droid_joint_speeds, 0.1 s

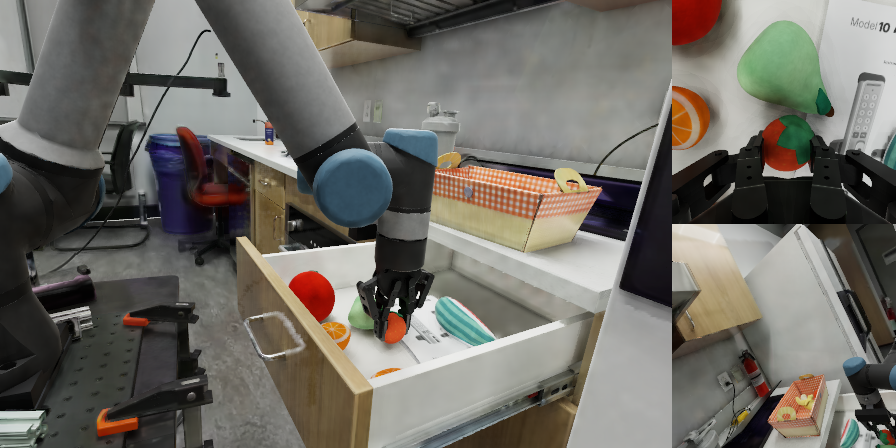R joints -197 -64 121 -147 -90 -114, 517 -16 74, 0 0 -100, 99 12 0, 33. Camera 223 -466 388, 37 89 -27, 93 -37 5

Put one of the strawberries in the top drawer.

[-0.01, 0.01, 0.01, -0.02, 0.00, -0.01, 0.91]
